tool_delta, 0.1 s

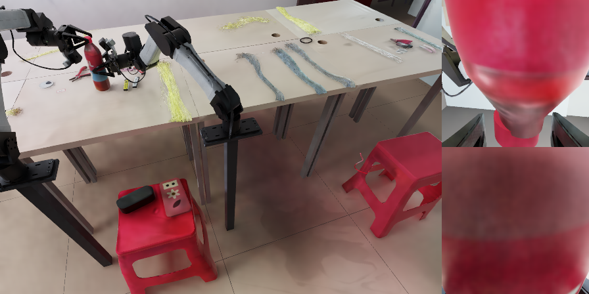R -523 501 929, -93 4 -36, -36 1 93, 59. L -515 384 932, 99 8 13, -13 1 99, 49. Camera 597, -1 73 68, 100 2 0

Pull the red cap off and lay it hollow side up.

R500500500500500500460 L500501502501500500497
